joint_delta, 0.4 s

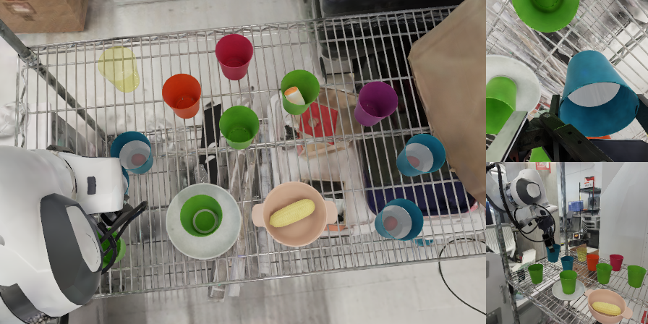R joints 32 40 -16 -98 2 148 67, 695 203 160, 22 -8 -97, 72 68 11, 75. Camera 531 -2 855, 25 -2 -97, -8 -100 0

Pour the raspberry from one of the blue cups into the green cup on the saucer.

R524502449512539422691459
